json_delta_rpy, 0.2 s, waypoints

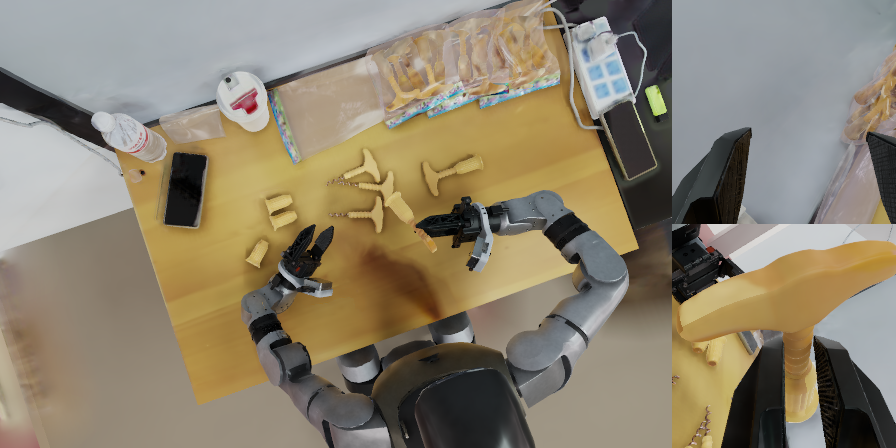R 246 -72 189, 22 97 8, 45 -17 88, 12. L 300 94 118, 55 -75 36, -20 -54 -82, 54. Camera 271 85 978, 4 -2 -100, -33 -94 1

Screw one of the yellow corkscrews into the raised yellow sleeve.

{"right": {"position": {"x": 3.6, "y": -16.2, "z": -9.1}, "rotation": {"roll": -5.8, "pitch": -1.1, "yaw": -0.6}, "grip": 0.00}, "left": {"position": {"x": 3.9, "y": 11.0, "z": -6.4}, "rotation": {"roll": 0.4, "pitch": 4.9, "yaw": 1.7}}}
